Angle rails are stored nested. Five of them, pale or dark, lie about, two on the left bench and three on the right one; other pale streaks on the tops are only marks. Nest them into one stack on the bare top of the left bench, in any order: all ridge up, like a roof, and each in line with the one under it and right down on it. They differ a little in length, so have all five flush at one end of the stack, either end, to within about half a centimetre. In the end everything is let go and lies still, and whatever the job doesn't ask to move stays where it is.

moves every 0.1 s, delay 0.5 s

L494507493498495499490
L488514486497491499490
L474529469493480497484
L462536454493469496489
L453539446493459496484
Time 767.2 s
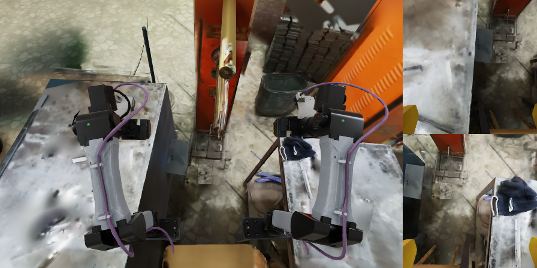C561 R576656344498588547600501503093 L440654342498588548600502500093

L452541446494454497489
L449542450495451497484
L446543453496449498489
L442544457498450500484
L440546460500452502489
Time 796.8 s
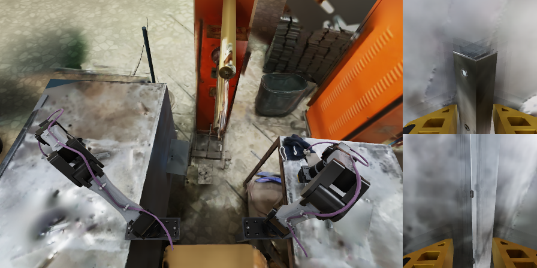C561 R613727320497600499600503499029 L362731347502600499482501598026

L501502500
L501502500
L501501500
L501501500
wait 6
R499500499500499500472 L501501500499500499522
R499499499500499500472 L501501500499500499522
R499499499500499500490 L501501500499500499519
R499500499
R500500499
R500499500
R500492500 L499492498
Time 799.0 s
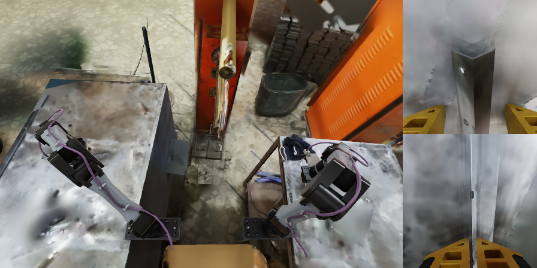C561 R612727320497600499600503499001 L362731347503600499482501598046

R484462497 L506458493
R484472496 L506465493
R490481497 L505475494
R495485498500503500500 L505484494
R500486500502503498500 L505489494
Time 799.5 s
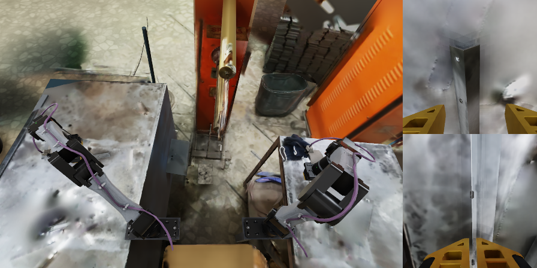C561 R611716320498600500600502501001 L360721349502600500482501598046

R501486502502503498500 L503489496
R502486502503503498500 L502488496
R502487502502503498500 L502488497
R502489502502502498500 L501488498
R501493501 L499489499
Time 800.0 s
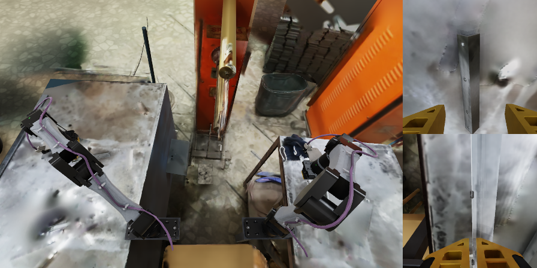C561 R607712319495600497600505502001 L361716348503600499482502598046

R500498500 L498490499
L498491500
L499492501
L499492501
L499493500
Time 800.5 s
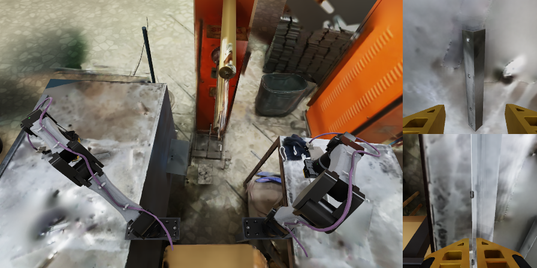C561 R607709319497600499600503500001 L362715347505600498482503598046

L499493500
L499493500
L499494500
L499497500
hold
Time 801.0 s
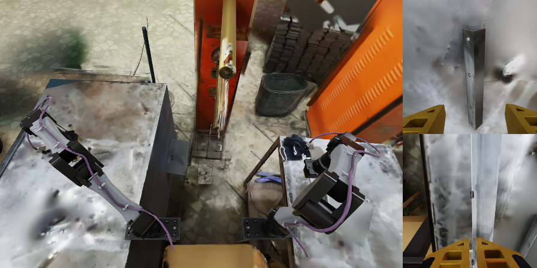C561 R607708319497600499600503500001 L362714347505600498482503598046

hold
L500502500
L500502500
L500502500
L500502500
L500502500
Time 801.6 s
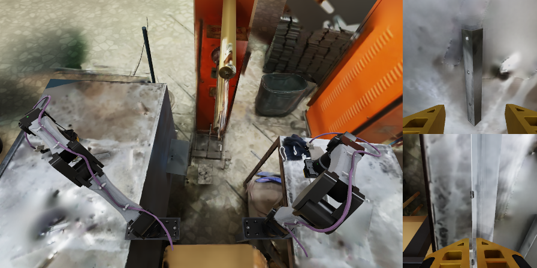C561 R607708319497600499600503500001 L362712348503600499482502598046

hold
R490498503504502500500 L510500497501505497500
R479497506508504499500 L521499495502511494500
R452493510516507502500 L546494490506524486500
R430493514524510505500 L564487490512534482500
R414493518529513514500 L580482491520544477500
R409493521532515522500 L588481495526550474500
R408493522531513531500 L592481499533553473500
R406493522529509538500 L595482498536553472500
R402485522527502545500 L598481496540551472500
R399478523526496550500 L598477495543549472500
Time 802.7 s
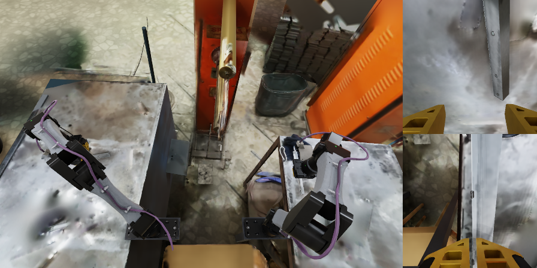C561 R588705320497599517600503498001 L380710339522598498508500600046

R397472519522487551500 L596477493543543473500
R397469514518481551500 L593477493541537474500
R402471508510477547500 L589485494535529477500
R406473503504475544500 L586491497529524479500
R415478501498476539500 L579500494520519483500
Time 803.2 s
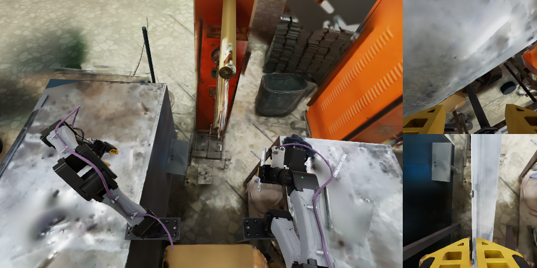C561 R550704323462580547591542504001 L414705335553584510558455568046

R421479499495478537500 L571506493513515486500
R427480498491479534500 L549506495508509489500
R429481497488479532500 L531503499505504491500
R429490499486479526500 L514500505504499493500
R428492504486480522500 L508498506503497494500
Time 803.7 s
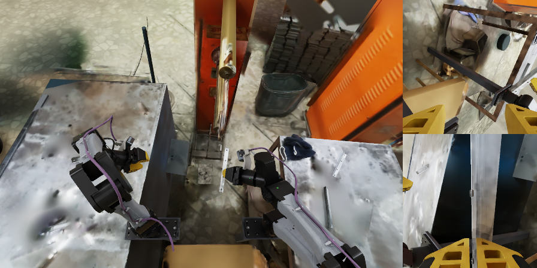C561 R514704320418550528556580522001 L449702329576564508562424520046

R439488508493484519500 L506496505502497494500
R453489507497487516500 L507496504501497494500
R474486502501491513500 L507496503501498494500
R487486499503494510500 L507496503500498494500
R496487497503496508500 L506497503500498495500
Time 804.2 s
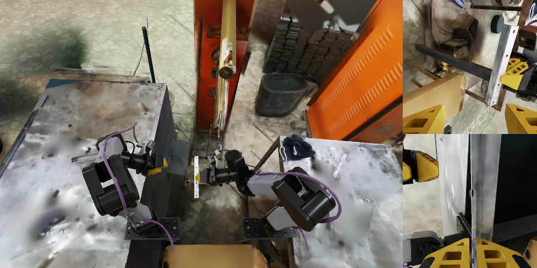C561 R487714318406534495534594502001 L461705327580560503560420510046

R497489497504496507500 L504498502500499497500
R498491497504496506500 L502499501
R498492497504496506500 L501500500
R498493498504497505500
R499495499503498504500
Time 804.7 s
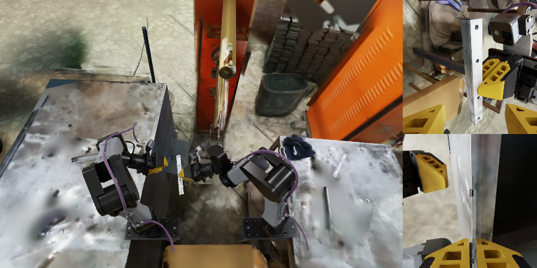C561 R475713320404525486526597499001 L462704328582558505557418509046

R499495500502499503500
R500497500
hold
hold
R501502500
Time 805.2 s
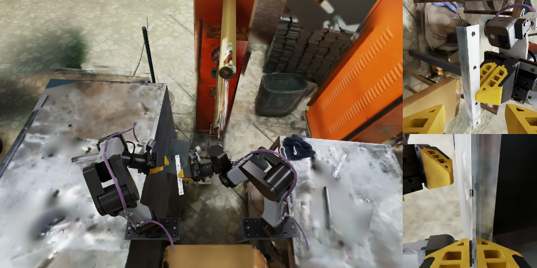C561 R475712319404522483522598501001 L463703328582556506556417509046

R501503500
R501503500
R501502500
hold
hold
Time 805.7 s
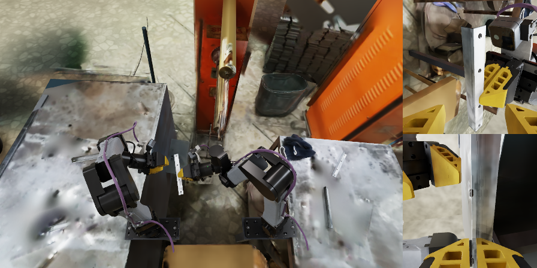C561 R474710319403520483520598503001 L463703328582556506556417510046

hold
L508511516503493500500
L516520532507486501500
L528522525507488500500
L531515516509492499500
L524505510509495499500
L517501507507497498500
L508497510507497498500
L503494511507498498500
L501493510507498499500
L500492509507499499500
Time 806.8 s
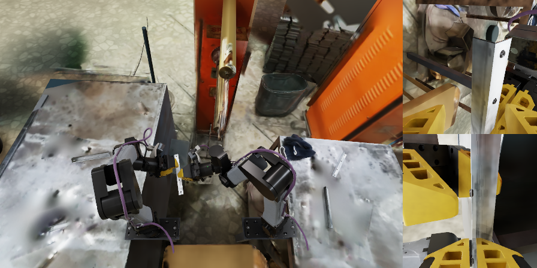C561 R474710319403520483520598503001 L474713328581558510556418515046

L500492508507499499500
L500492507506499499500
L500493506505499499500
L500496504503500499500
L500498502
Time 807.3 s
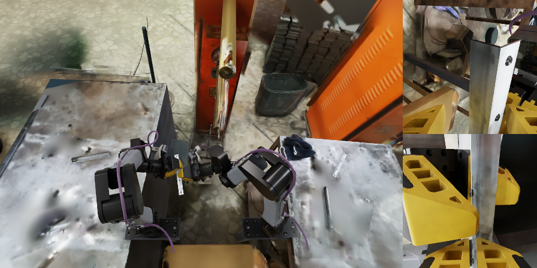C561 R475711319404520483520598502001 L475715329581557512556418515046

hold
hold
hold
L499500501501500500460
L499500501501500500460
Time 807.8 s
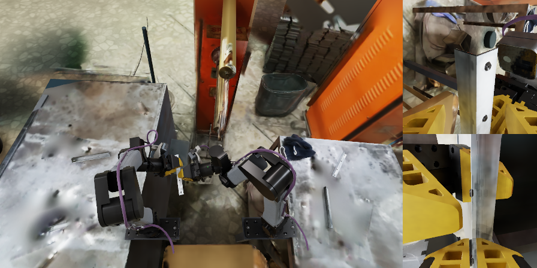C561 R475711319404520483520598502001 L476713330582556515555417512046

L500500501501500500475
L501499501501500499476
L501499501501500499476
R501500500501500500535
R502500501500500500535
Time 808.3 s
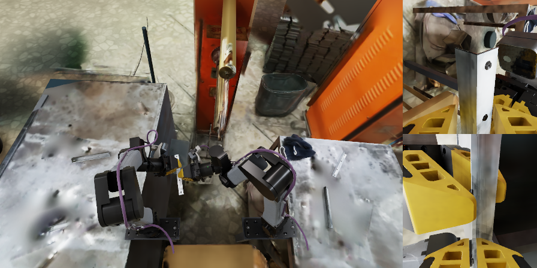C561 R475711319404520483520598502001 L476713330581556515555417512026

R512498502500500499522 L493495499
R521495502 L485491496499500501490
R547491505505504498500 L459487499492491505490
R566488506510506498500 L437485502485482509490
R582496503515513491500 L420493502473473514490
R586506499518517485500 L416504496461468516490
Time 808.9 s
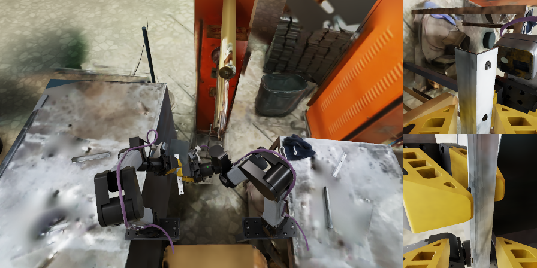C561 R475711319404521483521598501035 L476712331582555516554417510026

R588517490517519476500 L415513493452464516490
R589526489515522470500 L413516492449460516490
R589527490513523464500 L411516491449457516490
R589528489510523461500 L410515489450455517490
R588522492507521460500 L411513490453456517490
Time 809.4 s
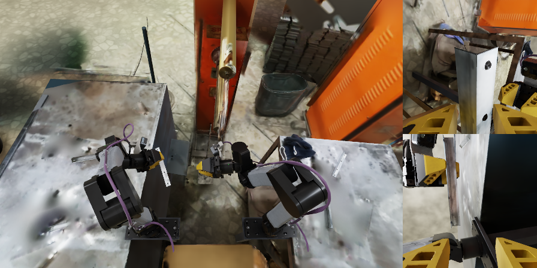C561 R502706326404527507527596508035 L451706337569565532556424532026

R588513497505520460500 L412511491457457517490
R586504499500514461500 L411510492462457518490
R584498500497510461500 L411509492465458520490
R581498492490504464500 L409513501473462520490
R578501484484500467500 L407516510480466521490
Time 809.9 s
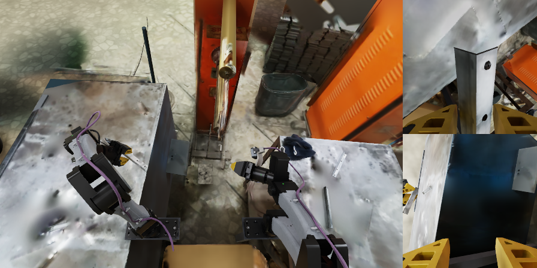C561 R539708329432551553565575512035 L415708342539589524536461585026

R575497471479496471500 L426530502483474515490
R571492463477493474500 L445542491484481510490
R564486452476490478500 L470539480485487504490
R558484444475489483500 L480530481487491504490
R552484436474488488500 L484516486490494505490
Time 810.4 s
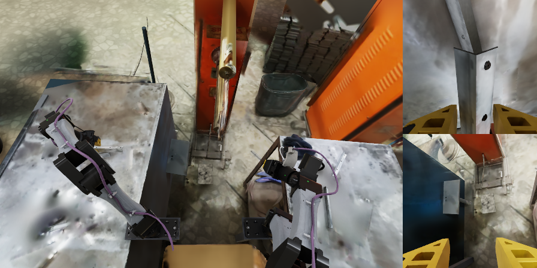C561 R576707331476574563592539490035 L380710352510599513499487599026

R548482433473486492500 L486510489492495505490
R557483438476488493500 L488509489492496505490
R566484442479490494500 L488509489492496505490
R552504453484492500500 L488509489492496505490
R533522463488494506500 L488509489492496504490
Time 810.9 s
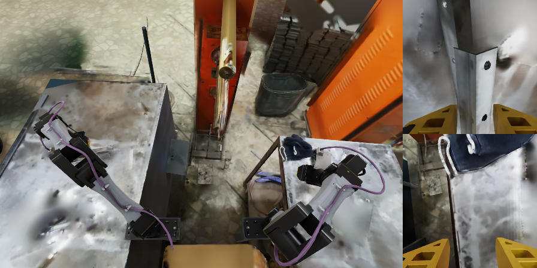C561 R608701316502591541598506481035 L369721351506600505486496599026

R506527479492494509500 L489508490493497504490
R496521490496494507500 L491506491494498503490
R494511497498495504500 L495501492496499503490
R495509498499496504500 L497499496
R497505499499497503500 L499499498
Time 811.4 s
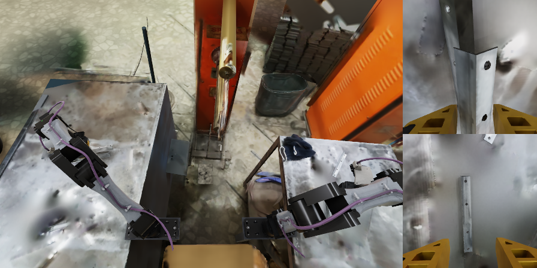C561 R634698295509598520598494482035 L368721351505600503484497599026

R497505499499497503500
R497505500500497503500
R497505500500497503500 L502499500
R497505500500498503500 L501499500
R497504500500499503500 L502499500
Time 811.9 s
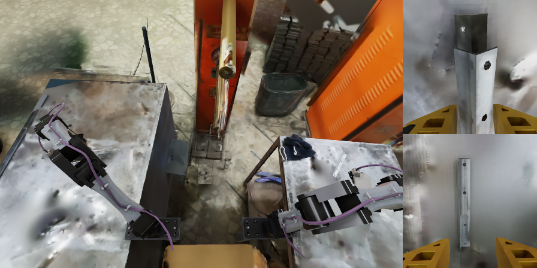C561 R633702293505599517599498486035 L366723348502600498482502598026

R497502500 L502499500
R497501500
R497500500
R497500500
R497500500
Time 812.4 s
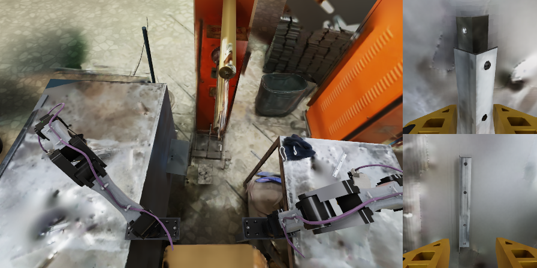C561 R633703293503599516599499488035 L366723348502600498482502598026

R497500500 L501498501
R497500500 L500497502
R498500500 L500497502
L500497502
L500497502
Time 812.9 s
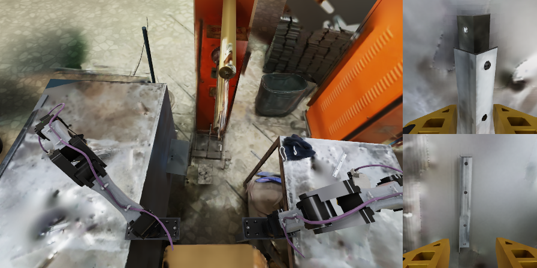C561 R633704293503599516599499488035 L366724348502600498482503598026

L500497502
L500497502
L500497502
L500497502
L500497501
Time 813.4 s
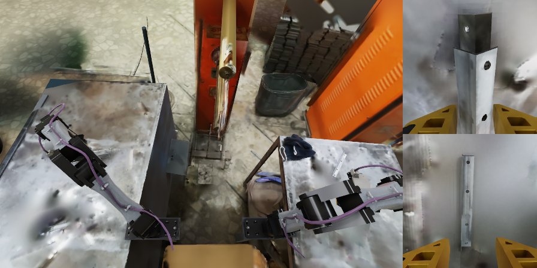C561 R633704293502599516599500488035 L366724348502600497482503598026

L499497501
L499497501
R505517497495503497493 L496502502
R509533493490506494493 L492507502502500500490
R503548492488506496500 L489512502
R501550492487505498500 L488516500
R502542494489504498500 L488519499501500498490
R505534494490503498500 L491521498
R507523496492503497500 L494522499499500497490
R507516497493502497500 L497524498498501496490
R507509498495502496500 L498524499498501496490
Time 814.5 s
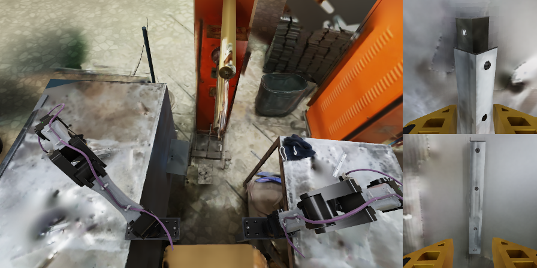C561 R628717291497600508599504485029 L365724348501600499482501598026

R507504498496502495500 L498522499498501496490
R507502498496501495500 L498521499498501497490
R507501498496501496500 L498520499498501497490
R507501498497501496500 L499521498498501496490
R507501498497501496500 L499518498498501497490
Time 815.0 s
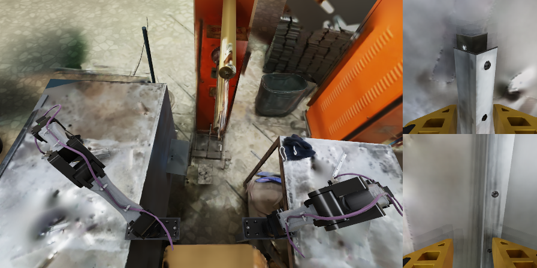C561 R626726290493600502598508484029 L363724348500600501481500598026

R506501499497501496500 L500512498
R504500499498501497500 L500503500
R502500499
hold
hold
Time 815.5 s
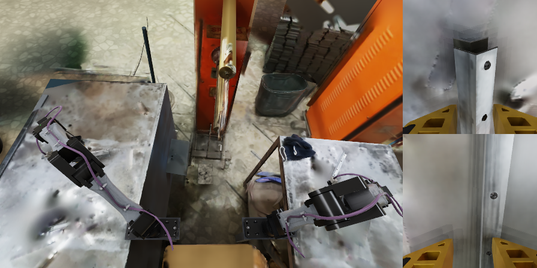C561 R627727289494600501598506483029 L363729347503600499481502598026

hold
hold
R500499500500500500472 L500499500500500500522
R500499500500500500472 L500499500500500500522
R500499500500500500490 L500499500500500500519
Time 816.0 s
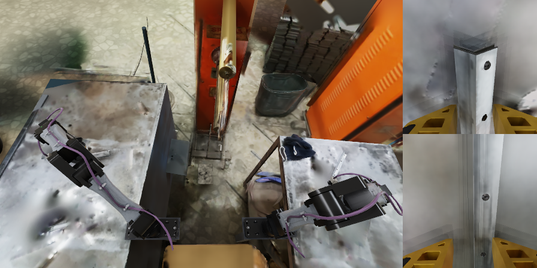C561 R628727289497600499598503482029 L362730347503600499482502598026

hold
hold
hold
R500491500 L500492500
R500484500 L500484500
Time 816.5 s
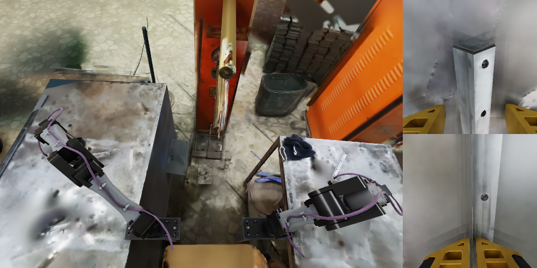C561 R628727289497600499598503482001 L362730347503600499482502598046

R498469500 L501471499
R498455501 L505461496
R492451502 L508459493497500496500
R484454502 L512461490496500495500
R478467501499500504500 L513474488496500494500
R479476501499500504500 L514488487495500493500
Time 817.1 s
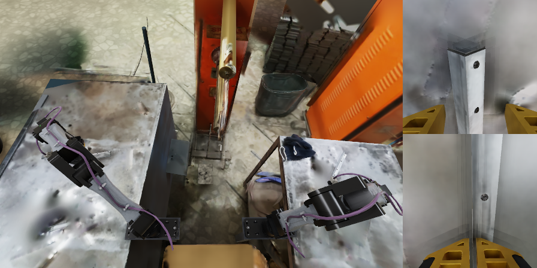C561 R627726289496600499598504482001 L360726349500600501482499598046

R486485501499500504500 L513498488495500493500
R492489501 L510501490495500495500
R497492501 L508505492496500495500
R499492501 L507506493496500496500
R500492501 L506506493497500496500
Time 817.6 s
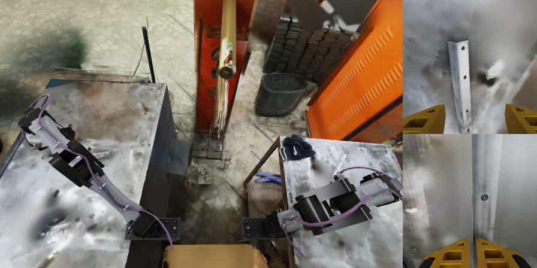C561 R625711290499600499598501482001 L360711350499600503482497598046

R500494501 L505506494497500496500
R500496501 L505506494497500497500
R499498500 L503505495497500497500
L502503497
L501502498
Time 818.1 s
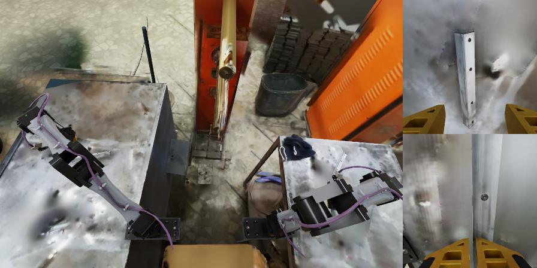C561 R623710290496600498598503482001 L361710349500600502482498598046

hold
L499498500
L498498500
L498498501
L499498501
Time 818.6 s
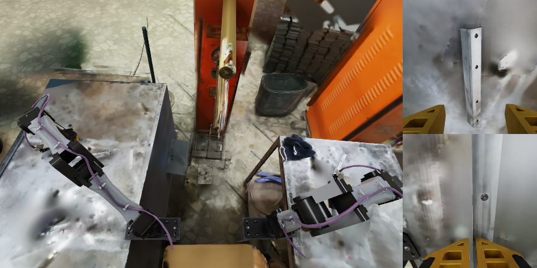C561 R623709290496600498598504482001 L362711348504600499482502598046

hold
hold
hold
R492499507503502498500 L511499497501505497500
R484498514505503496500 L522498495502511494500
R463497530512505494500 L548494488506524487500
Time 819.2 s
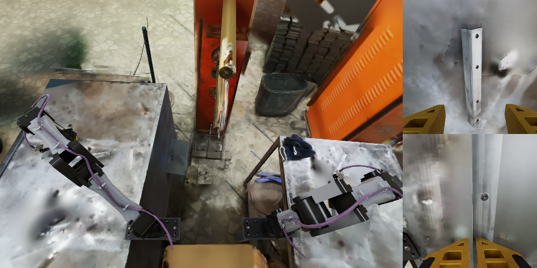C561 R623709290496600498598504482001 L362711348504600499482501598046

R446500543518507494500 L566479488513534483500
R437499557526508498500 L579465491523544481500
R437497564532510502500 L584461496531549480500
R435496567535511511500 L591467496537551478500
R432495568536510518500 L597471497540552476500
R425492561535507526500 L598472496544550477500
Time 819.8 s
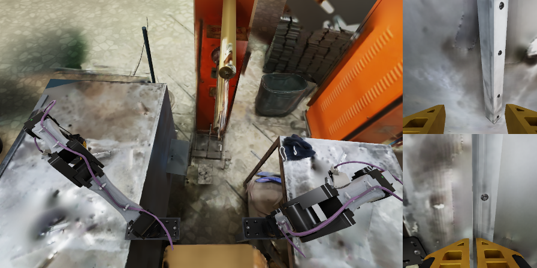C561 R613706296504600505598497482001 L375716341522597494499507600046

R420490555534504532500 L597470496547548477500
R415489542529498536500 L595471494547542479500
R412489533526492538500 L592472493545537480500
R409483525524485539500 L589480493538529482500
R407477520523480540500 L585487495533523484500
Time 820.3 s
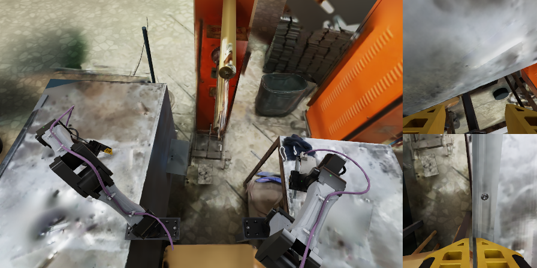C561 R583704316496591540598511483001 L408707335551586506548465580046

R405472515519475541500 L579497492524519487500
R404469510515472542500 L573504489517516490500
R409474505507472539500 L551503492512510493500
R414478502502472537500 L533501496509505495500
R422481501496475533500 L515497503508500497500
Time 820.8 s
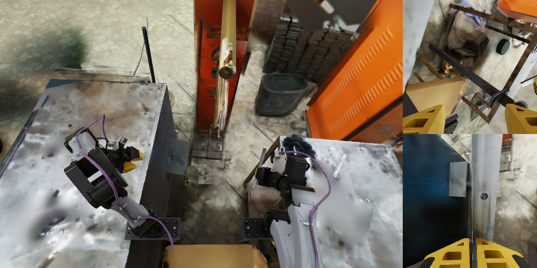C561 R547703322454568557585552506001 L443702330575565509560426530046

R426482499494477531500 L509495503507498497500
R428482497490478530500 L507494502506498498500
R430482496488479528500 L507493501505498497500
R428484501488480525500 L507493500504498498500
R425488506488480521500 L507493500504498498500
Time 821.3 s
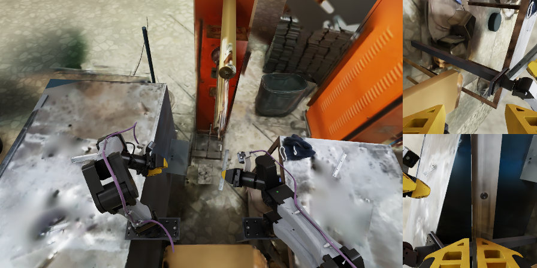C561 R514705320416545530552582523001 L461705326581558501558419513046

R437489507493483518500 L506494500503498498500
R453490504497486515500 L505496501
R475488500501491512500 L503499501
R487488498503494509500
R495489496504495508500
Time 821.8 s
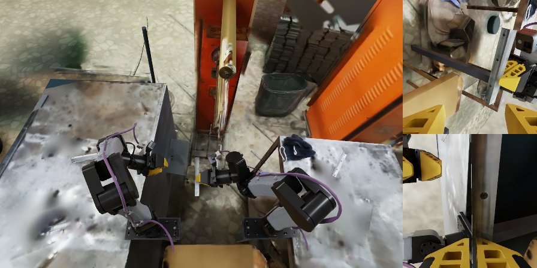C561 R487713317406533496533594502001 L462705326582558504557419511046

R496491497505496507500
R496491497505496507500
R496492497505496506500
R497493497505496506500
R497493499505497505500
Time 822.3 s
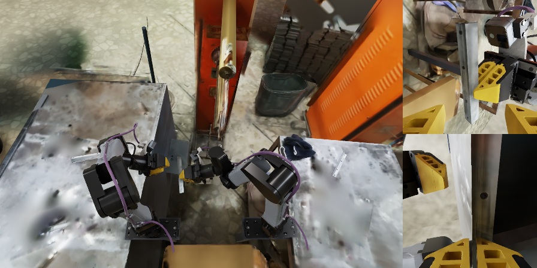C561 R476713319404526486527596497001 L463704327583556506555417510046

R498494500504499504500
R498494501503500503500
R499496501
hold
hold
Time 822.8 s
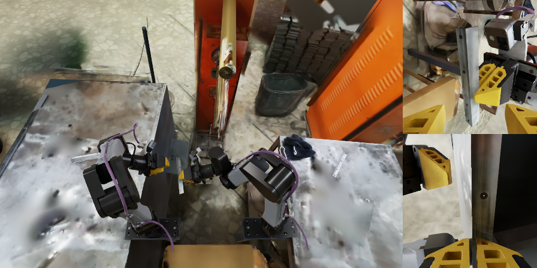C561 R475712318404523483523597499001 L463704327583556506555417511046

R501502500
R501502500
R501502500
R501502500
R501502500
